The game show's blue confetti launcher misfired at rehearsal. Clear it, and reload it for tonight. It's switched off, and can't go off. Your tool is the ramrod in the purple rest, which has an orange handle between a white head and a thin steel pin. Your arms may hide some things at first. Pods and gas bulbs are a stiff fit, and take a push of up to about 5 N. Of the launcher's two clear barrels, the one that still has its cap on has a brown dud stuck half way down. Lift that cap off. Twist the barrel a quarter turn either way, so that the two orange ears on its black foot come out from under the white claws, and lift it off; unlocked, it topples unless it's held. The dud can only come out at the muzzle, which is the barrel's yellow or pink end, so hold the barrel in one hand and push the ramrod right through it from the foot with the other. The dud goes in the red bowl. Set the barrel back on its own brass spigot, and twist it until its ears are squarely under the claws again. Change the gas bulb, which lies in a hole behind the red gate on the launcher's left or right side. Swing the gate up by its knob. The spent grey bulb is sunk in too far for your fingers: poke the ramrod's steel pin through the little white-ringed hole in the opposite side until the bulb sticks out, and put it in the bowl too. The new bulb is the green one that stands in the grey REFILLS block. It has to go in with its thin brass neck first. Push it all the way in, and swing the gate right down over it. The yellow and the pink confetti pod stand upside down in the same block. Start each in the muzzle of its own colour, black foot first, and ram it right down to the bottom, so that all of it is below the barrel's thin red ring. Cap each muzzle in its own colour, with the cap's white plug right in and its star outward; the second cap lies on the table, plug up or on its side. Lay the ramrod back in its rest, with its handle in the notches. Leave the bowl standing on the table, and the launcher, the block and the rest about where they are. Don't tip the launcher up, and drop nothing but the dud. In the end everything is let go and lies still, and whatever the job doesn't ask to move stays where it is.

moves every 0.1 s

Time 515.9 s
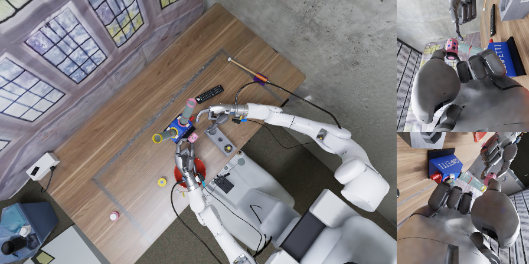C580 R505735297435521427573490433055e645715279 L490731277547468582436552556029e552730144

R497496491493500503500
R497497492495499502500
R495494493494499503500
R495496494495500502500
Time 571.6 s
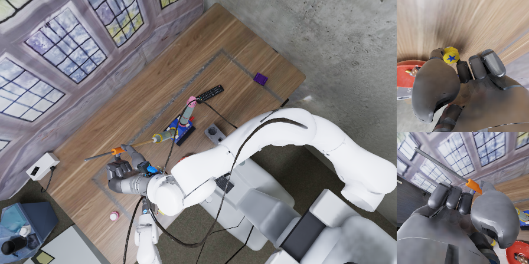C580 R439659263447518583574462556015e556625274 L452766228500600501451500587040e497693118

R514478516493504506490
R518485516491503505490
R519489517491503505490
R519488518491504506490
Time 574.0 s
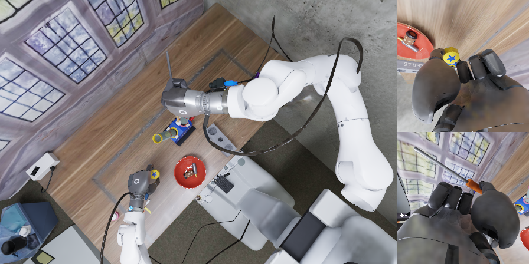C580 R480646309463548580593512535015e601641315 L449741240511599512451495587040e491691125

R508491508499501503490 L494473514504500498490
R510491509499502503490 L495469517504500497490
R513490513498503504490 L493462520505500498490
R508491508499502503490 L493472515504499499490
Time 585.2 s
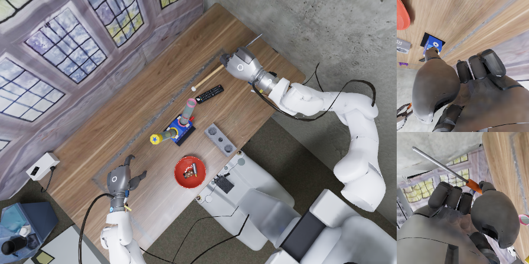C580 R530678350496565576573554458015e649687301 L434725247517595525433492574067e488691130

R520518509494511508490 L485517476497495501500
R520518510495511508490 L485518475497494501500
R520519509495510507490 L485518475496495501500
R520520509495510507490 L486518476496495501500
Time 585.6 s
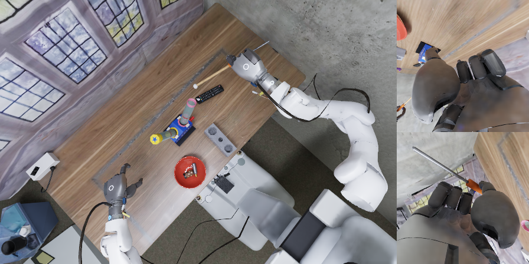C580 R537688353499571571562556445015e652694296 L428731239513597522428494569067e490690125

R520519509495510507490 L485517476497495501500
R520520509495510507490e507511488 L485518476497495500500
R521519510495510507490e507509489 L485518475496495500500
R520519510495510506490 L485517476496495501500e503494490
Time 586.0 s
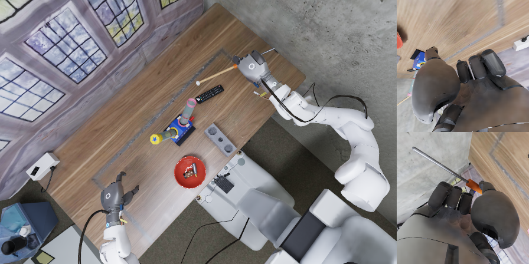C580 R544697356502576565549556433015e655700290 L422737230511597519424496565067e492689122

R520520510495510506490 L485517476497494501500
R520520511495510507490 L485518475496494501500
R520520511495510507490 L486520475496495501500
R520520511495511507490 L485517476497495501500
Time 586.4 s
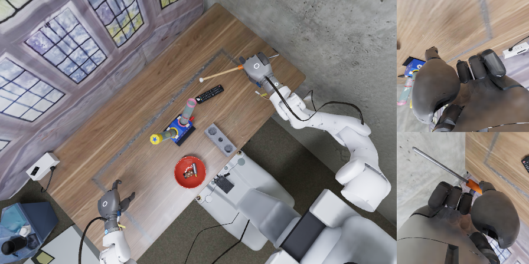C580 R551707359503582558536553423015e656705284 L416743221508598516419497559067e493687119

R519519511495511507490 L486517476497495501500
R519520510495510506490 L486517476496495501500
R520519510496510506490 L485517475496495501500
R520519511496510507490 L485517476497495501500
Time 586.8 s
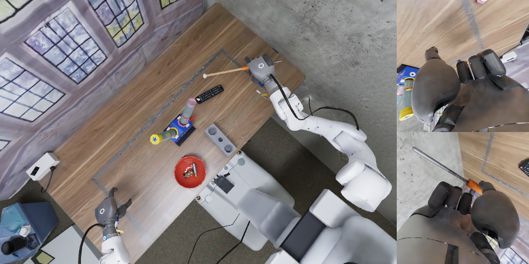C580 R557716362503586551521549416015e655711279 L411749212506599512416498554067e494687118

R519520511495510507490 L485517476497495501500e504506498
R520520511495511507490 L486517476497495501500e504507499
R520519512496511507490 L487516478497495500500
R519520511496511506490 L487517477497495500500
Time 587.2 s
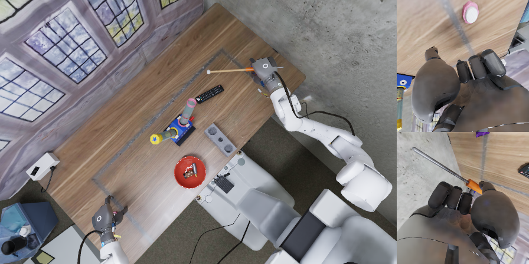C580 R563725364501590544508544411015e654715274 L406754204504600509413499549067e495688117

R520520511495511506490 L486517477497495501500
R519519511495510507490 L487518478497495501500
R519519512496510507490 L489519479497495500500
R521520512496511506490 L489518479497495500500
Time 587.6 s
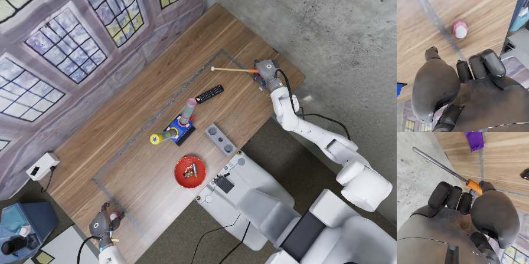C580 R570737367499593536491536407015e651719269 L400760194502600504409500542067e495689117

R520521511495511506490 L490515482498496500500
R519519511495511507490 L490511486499497501500
R519518512496511507490 L491507490499497501500
R519517513496511507490 L492505492
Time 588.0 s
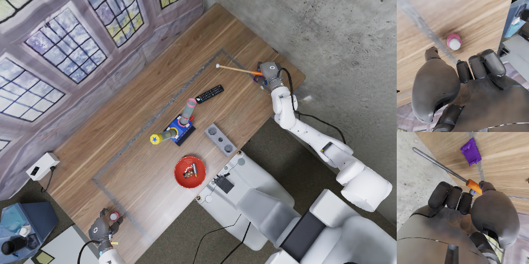C580 R576747370495596528477526406015e648722265 L396765188501600502408500538067e495689118

R519519513495511507490 L493504494499498501500
R519518513496511507490 L493504495
R519517513496511506490 L494502497500498501500
R518517512496511506490 L495502497
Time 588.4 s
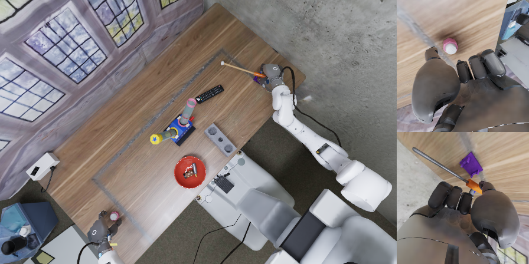C580 R582757372490597521463516408015e645724262 L394767185500600501407500536067e495690118

R516513512497510506490 L496502498
R514511510498508505490 L497503497499499500500
R510503509499505503490 L497500500
R509502508499505502490 L498498502
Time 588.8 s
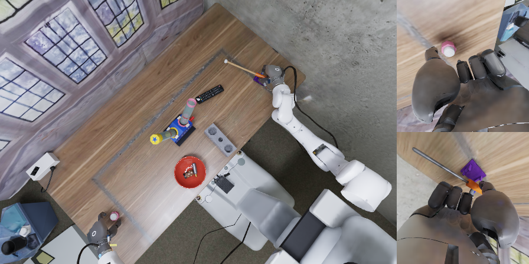C580 R585763374487598518456510411015e642726261 L394768184500600500406500535067e495690119

R509502508499505503490 L499498503
R507501507500504502490 L499498503
R508499508500504502490 L499498503
R507499507500504502490 L499498503
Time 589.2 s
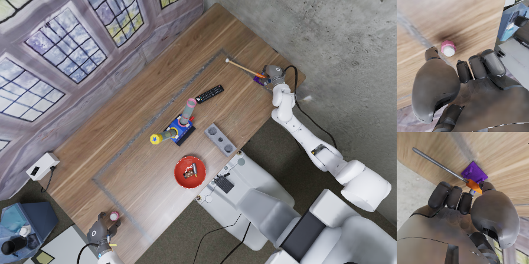C580 R587766375485598516452507412015e640726261 L393768184500600500406500535067e495690119

R507499507500504502490 L499499502
R506499507500504502490
R507499507500504502490
R507499507500504502490
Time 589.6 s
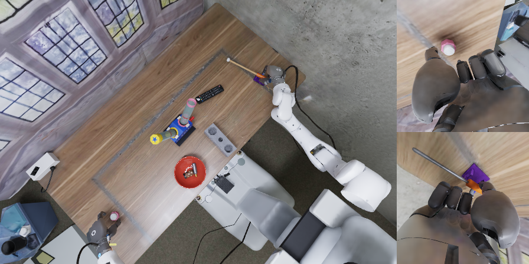C580 R588768375484598515450505414015e639726260 L393768184500600500406500535067e495690119

R507499507500504502490
R505497506500503501490
R504495505
R504494505
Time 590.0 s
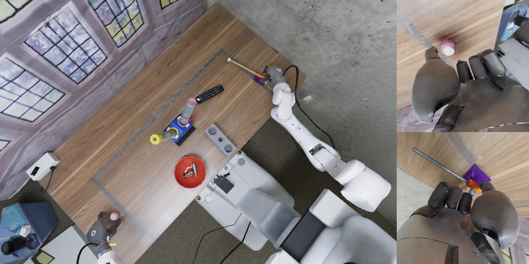C580 R589769375483598514448503415015e638726261 L393768184500600500406500535067e495690119

R504494505
R504494505
R503495504
R501497503
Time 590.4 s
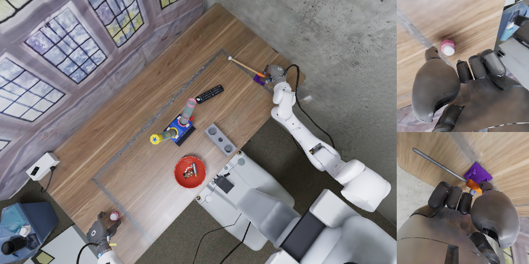C580 R589768376483597515447504415015e638726261 L393768184500600500406500535067e495690119

R501498501
R501499501
hold
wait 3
R500504501 L500506501
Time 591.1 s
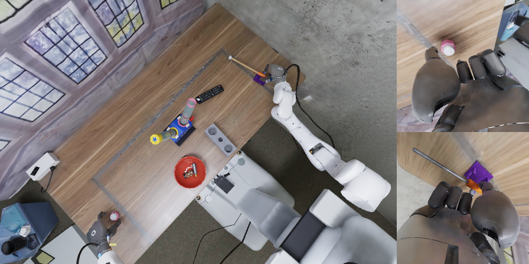C580 R590768377483597515447504415015e638726261 L393768184500600500406500535067e495690119

R500509501501501501490 L500513503
R500511500 L501518503
R500511499 L501518502
R501509500 L500515501
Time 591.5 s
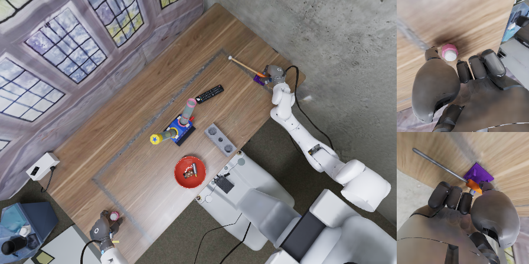C580 R590771377483597516446505416015e637727260 L393775185500600499406500535067e494693122

R500508499 L500514501
R500507499 L499507501501500500460
R499507499 L500502500501500500460
R500505499 L499499500501500500460
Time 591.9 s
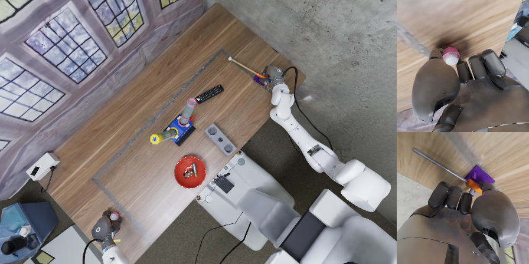C580 R590773377483597516446505416015e636727259 L394777185500600500407500535041e494694123

R500503499 L499499500500500500462
L498499500500500500462
L499499500500500500462
L500492500
